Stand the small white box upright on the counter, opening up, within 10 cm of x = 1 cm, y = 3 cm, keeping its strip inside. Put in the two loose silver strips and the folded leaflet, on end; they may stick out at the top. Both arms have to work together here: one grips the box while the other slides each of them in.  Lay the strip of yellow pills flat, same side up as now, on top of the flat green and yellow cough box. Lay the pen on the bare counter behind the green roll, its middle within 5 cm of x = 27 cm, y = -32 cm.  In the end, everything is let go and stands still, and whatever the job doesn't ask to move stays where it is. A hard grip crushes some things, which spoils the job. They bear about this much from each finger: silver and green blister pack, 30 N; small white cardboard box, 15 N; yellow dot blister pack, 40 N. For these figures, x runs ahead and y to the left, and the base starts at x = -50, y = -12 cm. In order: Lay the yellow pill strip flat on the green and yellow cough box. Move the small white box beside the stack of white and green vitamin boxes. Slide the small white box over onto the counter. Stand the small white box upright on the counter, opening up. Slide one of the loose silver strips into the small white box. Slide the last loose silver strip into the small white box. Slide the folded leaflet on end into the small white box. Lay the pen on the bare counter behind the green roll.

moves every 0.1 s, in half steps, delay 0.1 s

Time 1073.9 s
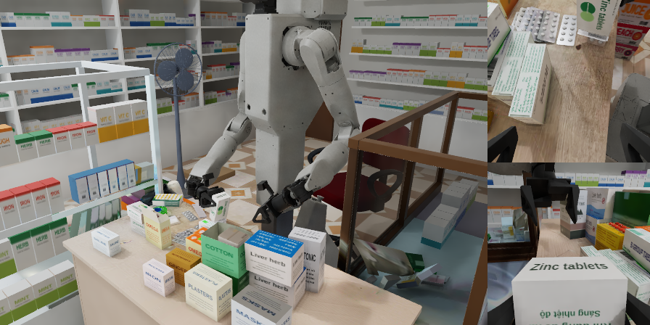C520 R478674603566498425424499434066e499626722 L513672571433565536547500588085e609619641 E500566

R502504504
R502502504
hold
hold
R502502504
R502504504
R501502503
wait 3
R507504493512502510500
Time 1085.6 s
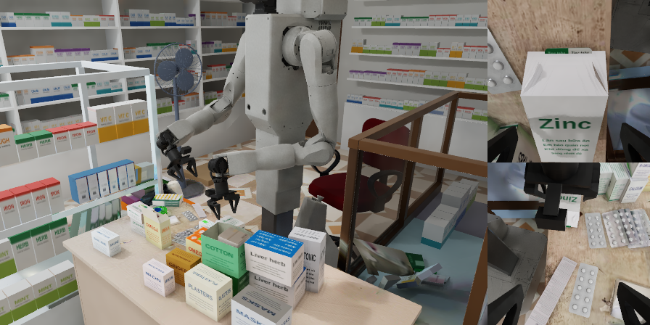C520 R439661638558564450435500424081e470612752 L481691605518596479575501566085e577626637 E500566

L491508499494500498500e486498515
L493514496492500495500
Re500498500 L497512501496500495500e490500489
L497508501497500498500
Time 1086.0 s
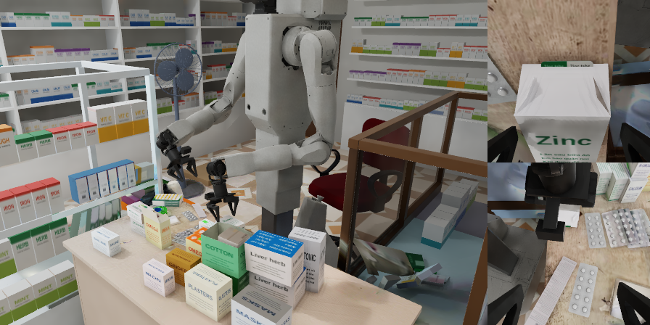C520 R439661638558564450435500424081e470612752 L481694606520595475575501566085e575626639 E500566

Re500498500 L495502497e497500486
L498506496495498497500e490498508
L501504496
L497506501497500498500
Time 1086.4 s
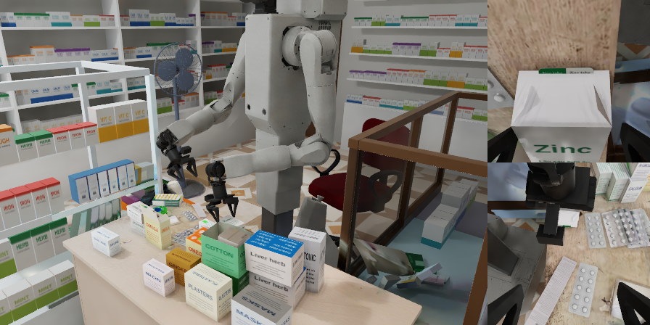C520 R439661638558564450435500424081e470612752 L481696605523593472575502566085e574626637 E500566

Re500498500 L495502504e497500486
L497506501497500498500
Re500498500 L497502498e496498488
L499506494e491498511
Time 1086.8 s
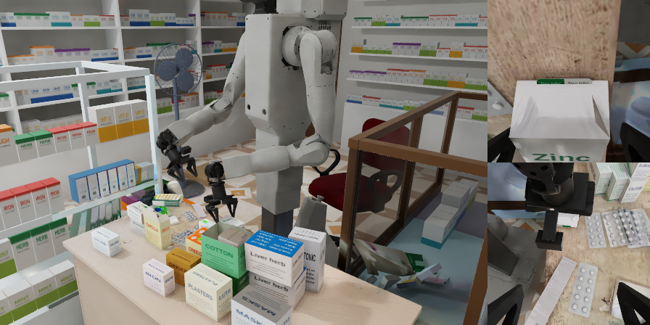C520 R439661638558564450435500424081e470612752 L480697607523593472575502566085e573626637 E500566

Re500498500 L499504494e496498495
L501506496497498498500
L499502502
hold
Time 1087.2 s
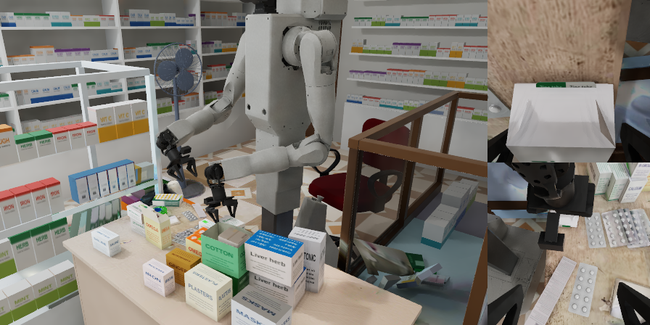C520 R439661638558564450435500424081e470612752 L480698606524592470575502566085e572626636 E500566

L497496498
L497496498
L497496498
hold
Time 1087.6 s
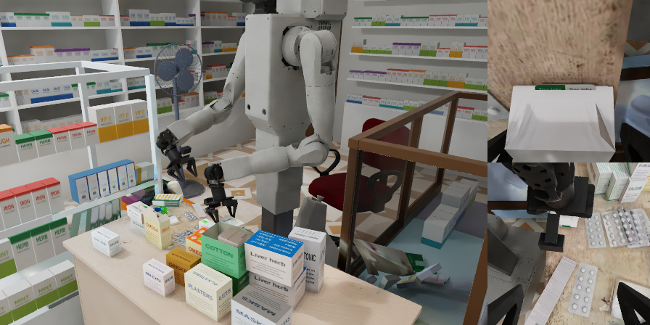C520 R439661638558564450435500424081e470612752 L480698606524592470575502566085e572626636 E500566

hold
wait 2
L501502496500500500495
L501506491500500500495
L500506493500502500495e497496512
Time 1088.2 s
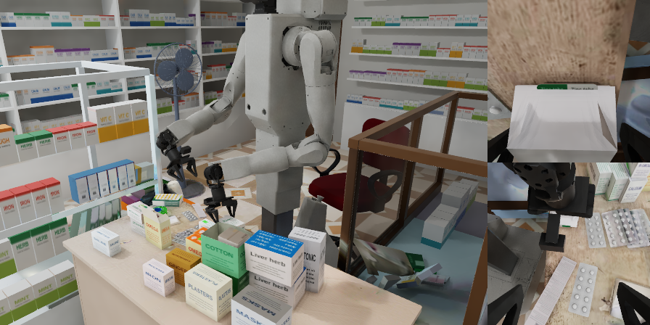C520 R439661638558564450435500424081e470612752 L480699606524592470575502566081e572626636 E500566

L499502494500502500495e497496512
L503500499500500500495
L502500508500500500495
L502500508500500500495
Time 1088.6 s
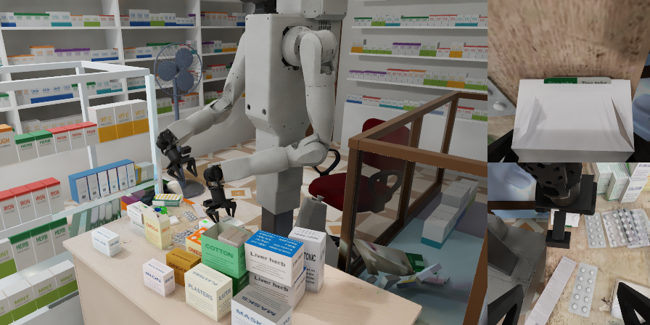C520 R439661638558564450435500424081e470612752 L480699603524592469575503567075e571626637 E500566

L501500506500500500495
L501500506501502498495
L502500504501502498495
hold
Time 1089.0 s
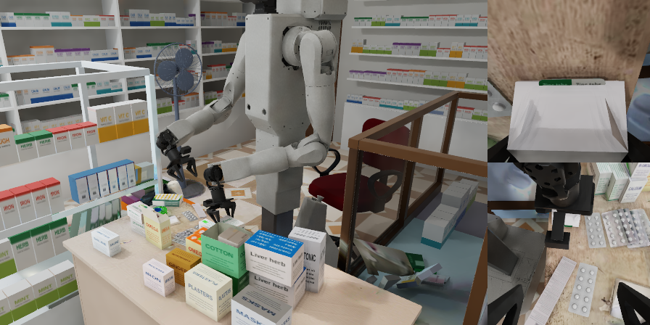C520 R439661638558564450435500424081e470612752 L480699603524592469575503566069e571626637 E500566

L502502504
L502500504
L501500503502500501507
hold
R500498500500500500495 L502480501508498510500
R500498500499500502495 L503460502518498519500
R500498500500500500494 L509450497523496527500
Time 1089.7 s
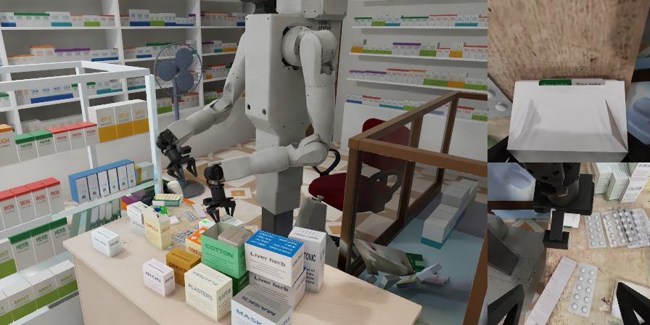C520 R439661638558564450435500424078e470612752 L479697605520594473574503567069e573626638 E500566

R501498498500500500494 L518456488522496529500e557492523
R499498497500500500494 L523460491524496530500e558490524
R498498499500500500494 L522464503526496529500
R500498500500500500494e490490508 L518462505526496529500
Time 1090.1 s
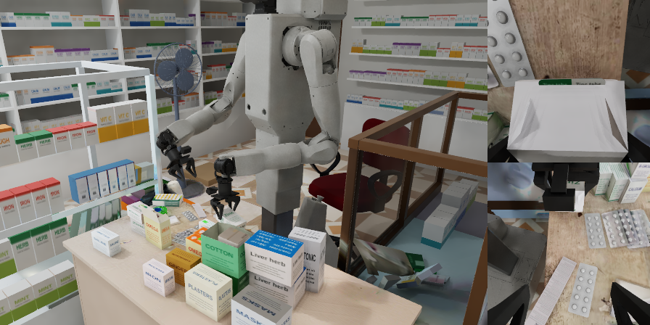C520 R439661638558564450435500424068e469612752 L481687602498600492571507570069e584625641 E500566

R500498500500500500494e490490508 L517460499525496531500
R498496499500500500494 L521462490525496531500
R496496499500502500494 L522466493525496531500e552486508
R497494498499502502494 L522472495525496531500e551484507
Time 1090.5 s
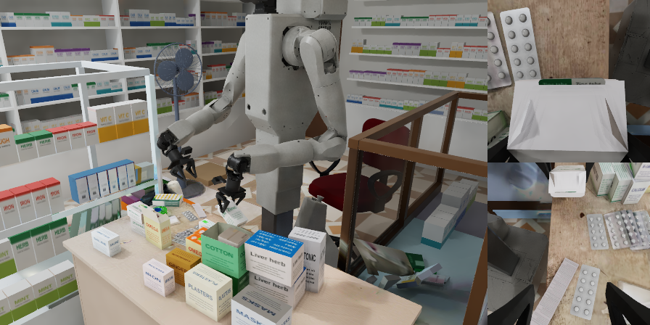C520 R440661638559564450435500424060e469612753 L483680602479597508567509573069e592623644 E500566

R497496498499502502494 L527476491525496531500
R497498501500500500494 L530482486526496529500
R497496498500500500494 L530484491526496529500
R498496499500500500494 L527484491525496531500
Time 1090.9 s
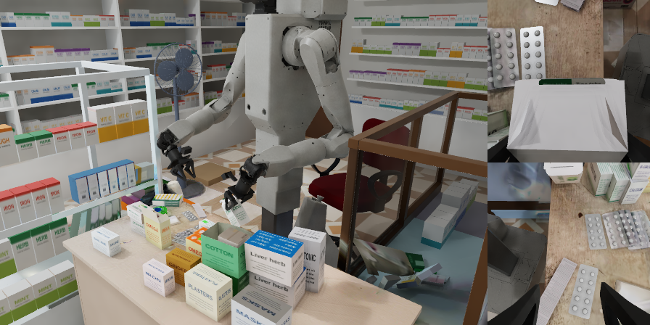C520 R440661637558564450435500424050e469611753 L488676598456586526563509577069e601620646 E500566

R499496497500500500494 L525484495527496532500
R498498499500500500494 L527484491527496532500e529488503
R498498499500500500494 L528486490526494529500e528488497
R499496497500500500494 L529490488526496529500
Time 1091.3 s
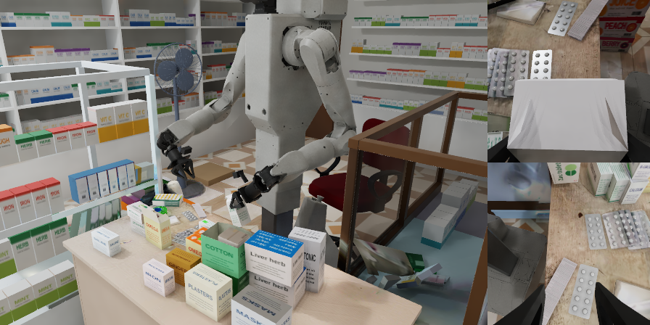C520 R440661637558564450435500424041e469611753 L492672597438569538559509580069e604619648 E500566

R499496497500500500494e491492506 L533496483525496528500
R507494493500500500494e493494503 L530500486526496529500
R512494489500500500494 L528500490526496529500
R532492473498498499494 L528502490525496528500
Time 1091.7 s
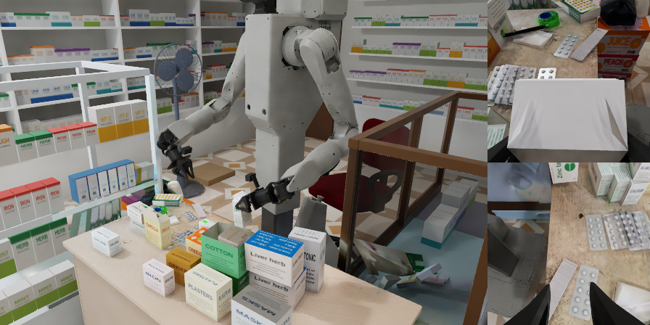C520 R440661637558564450435500424031e469611753 L498671593424544547555506583069e607618647 E500566

R553490458498496499494 L524502489523494527500e509498487
R555490457498496499494 L518500490517496521500e510498485
R557488453497496498494 L518502490513498516500
R554490454498496499494 L519498489513498516500
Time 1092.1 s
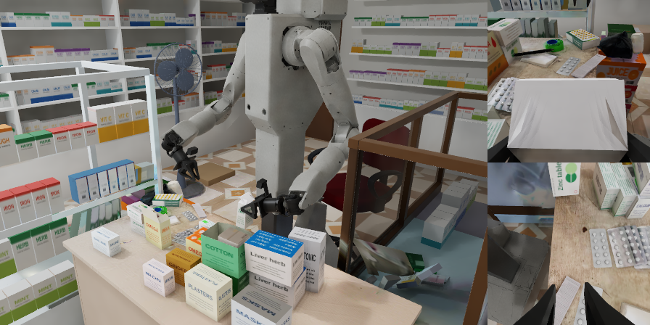C520 R449660631560563451437500422023e470613750 L502671592417526550552503585069e607618646 E500566

R560490453498496499494 L517496485516496520500
R542490465498496499494 L512498489510496514500
R543486459497496498494 L507498490508498510500e511496479
R549488458498496499494 L505494492508498510500e516496475
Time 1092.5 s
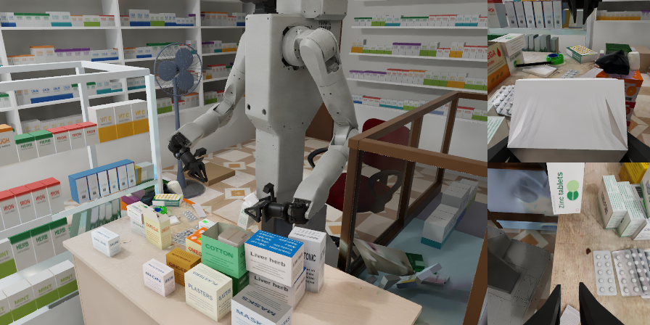C520 R459659624563561452440500420014e473615746 L505671591414513550551501586069e607619644 E500566

R559488450498496499495 L509496489508498510500
R544488462498498499495 L508500491506498506500
R545486460497496498495 L502498497
R549488458498496499495 L499496497e515494484
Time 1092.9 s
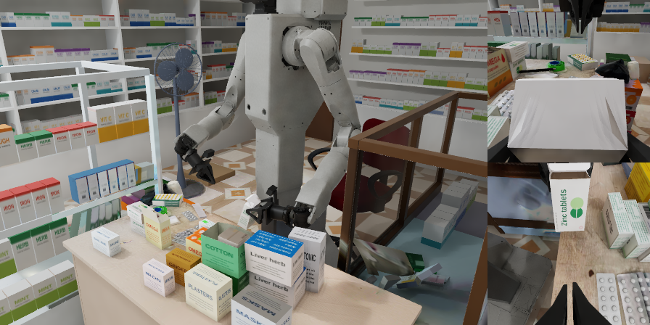C520 R469658616565560454442500419002e476618741 L506672590414506550550499586069e609618641 E500566

R555488452498496499500 L497494498e519492482
R541490462 L501496498
R546486459497496498500 L505496496
R550488456498496499507 L504496498
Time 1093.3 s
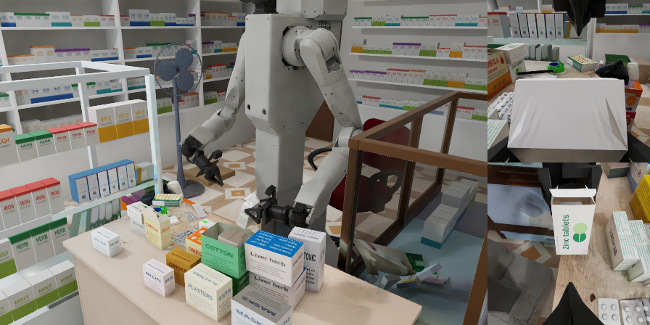C520 R480656609568559455445500417000e479620735 L505671590414506551551499586069e610618639 E500566

R552488453 L501494498
R541488462498498499500 L501494498
R538488468 L501496498e512494489
R530490472498498499500 L502498497e513494487
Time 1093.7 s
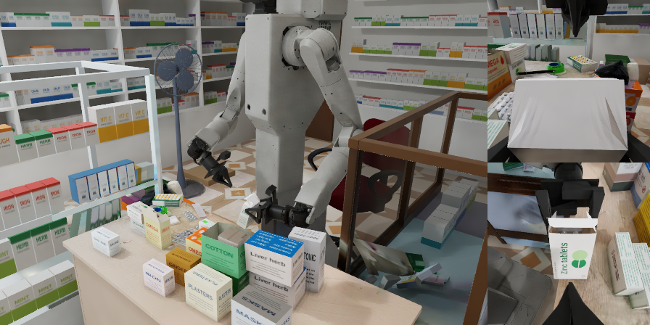C520 R489654602569557456447500415000e481622730 L505671590413505550550500587069e611618638 E500566

R526494474 L504498498
R523494477500498500500
R519494482
R515492484
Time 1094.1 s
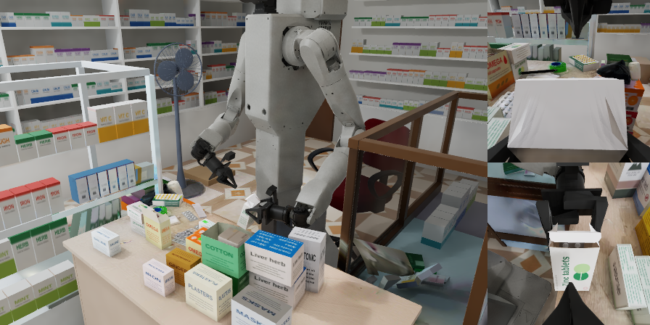C520 R493654599570557457448500415000e483622727 L506671589414506550550500587069e612618637 E500566

R512496486
R512496486500498500500
R512496486
R512494486
